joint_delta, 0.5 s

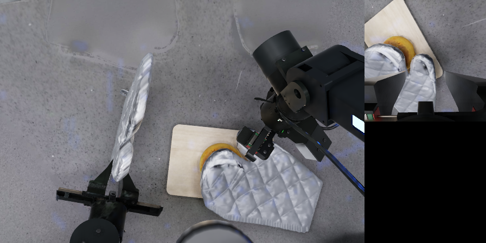R joints 13 106 66 -48 -9 155, 305 -147 113, -6 15 -99, 63 -76 -16, 63. L joints -30 93 10 52 -12 -169, 303 120 126, 82 -24 -52, -42 -87 -26, 11. Camera 240 16 723, 18 -5 -98, -25 -97 0

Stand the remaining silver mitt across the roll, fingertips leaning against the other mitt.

R554607599425567549499 L504501502510496498489
